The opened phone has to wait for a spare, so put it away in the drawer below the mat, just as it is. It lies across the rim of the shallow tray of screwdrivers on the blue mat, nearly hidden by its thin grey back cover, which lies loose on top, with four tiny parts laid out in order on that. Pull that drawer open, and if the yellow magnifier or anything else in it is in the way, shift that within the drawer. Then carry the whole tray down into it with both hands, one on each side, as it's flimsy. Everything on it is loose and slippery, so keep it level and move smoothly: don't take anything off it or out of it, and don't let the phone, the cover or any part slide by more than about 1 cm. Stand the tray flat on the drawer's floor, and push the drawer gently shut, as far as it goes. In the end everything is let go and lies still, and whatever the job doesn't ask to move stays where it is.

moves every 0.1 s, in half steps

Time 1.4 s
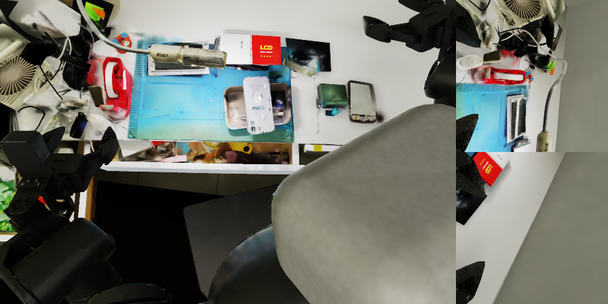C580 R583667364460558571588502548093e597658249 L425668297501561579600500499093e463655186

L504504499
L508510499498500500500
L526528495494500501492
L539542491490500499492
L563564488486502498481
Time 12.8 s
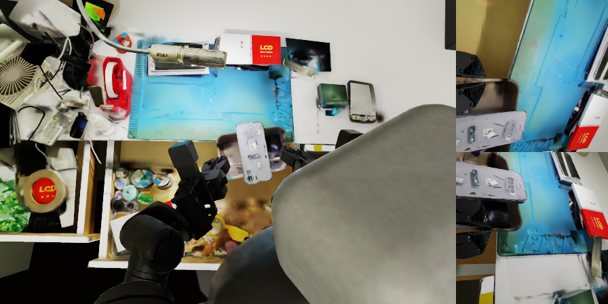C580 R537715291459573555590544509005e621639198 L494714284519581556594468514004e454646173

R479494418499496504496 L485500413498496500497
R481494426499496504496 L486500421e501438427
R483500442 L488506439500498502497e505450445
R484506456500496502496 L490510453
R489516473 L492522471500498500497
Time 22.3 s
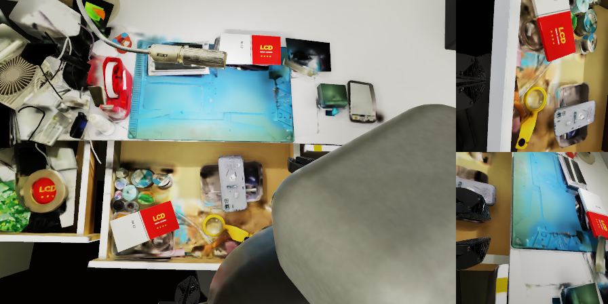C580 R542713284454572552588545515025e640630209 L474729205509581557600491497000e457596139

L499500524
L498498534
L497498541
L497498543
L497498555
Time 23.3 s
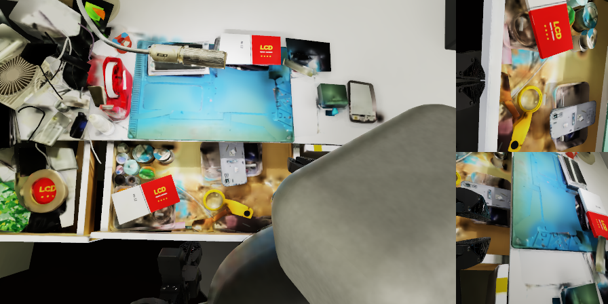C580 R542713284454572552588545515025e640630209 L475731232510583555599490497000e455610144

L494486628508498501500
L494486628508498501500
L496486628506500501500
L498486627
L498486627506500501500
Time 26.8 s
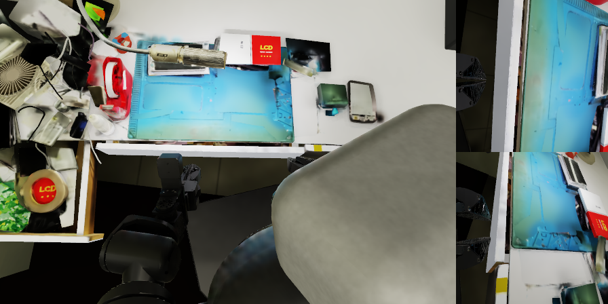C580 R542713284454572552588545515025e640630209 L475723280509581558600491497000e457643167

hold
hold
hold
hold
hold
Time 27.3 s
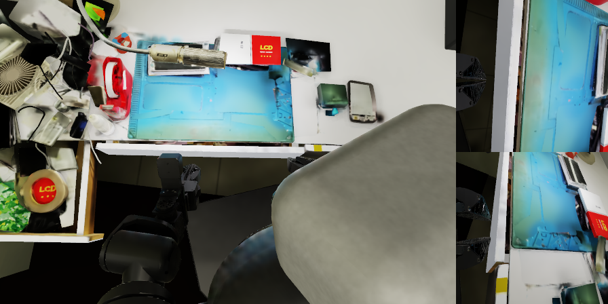C580 R542713284454572552588545515025e640630209 L475723280509581558600491497000e457643167

done
